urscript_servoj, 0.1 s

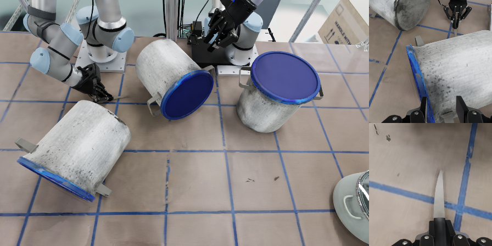R joints 57 -93 147 -120 -71 -142, 290 -290 17, -14 49 -86, 97 26 0, 17. L joints -83 -56 -121 -89 58 80, 302 127 340, 11 -52 -85, -97 -25 2, 40. Camera 867 4 795, -49 6 -87, 2 100 6
servoj([1.0006, -1.6192, 2.5596, -2.0890, -1.2331, -2.4817]) # right
rq_move(205) # right
servoj([-1.4537, -0.9810, -2.1128, -1.5479, 1.0167, 1.3995]) # left
rq_move(138) # left

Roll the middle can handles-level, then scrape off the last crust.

servoj([1.0031, -1.6129, 2.5620, -2.0983, -1.2319, -2.4791]) # right
rq_move(140) # right
rq_move(140) # left
